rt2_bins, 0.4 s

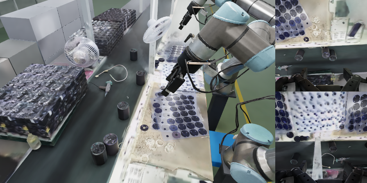R 378 -368 413, 48 1 -88, 1 100 1, 88. L 394 352 420, 49 -3 -87, 7 100 1, 88. Camera 369 888 812, 19 -77 -61, -97 -24 0

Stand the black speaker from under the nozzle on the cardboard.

0 128 128 128 128 128 128 0 195 73 83 125 133 65 0
